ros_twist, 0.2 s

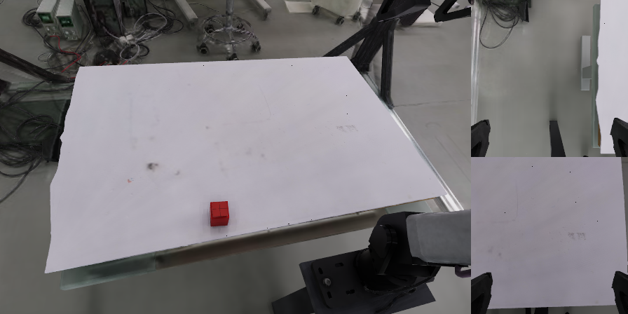R 273 -361 309, 48 -1 -88, -2 -100 -1, 90. L 282 360 290, 45 -1 -89, 2 -100 2, 90. Camera -24 -23 460, 53 -21 -82, -22 -97 11

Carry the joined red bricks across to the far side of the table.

right_twist: {linear: {x: 0.000, y: 0.000, z: 0.000}, angular: {x: 0.00, y: 0.00, z: 0.00}}
right_gripper: {position: 0.090}
left_twist: {linear: {x: -0.049, y: -0.119, z: -0.089}, angular: {x: -0.01, y: -0.21, z: -0.60}}
left_gripper: {position: 0.090}
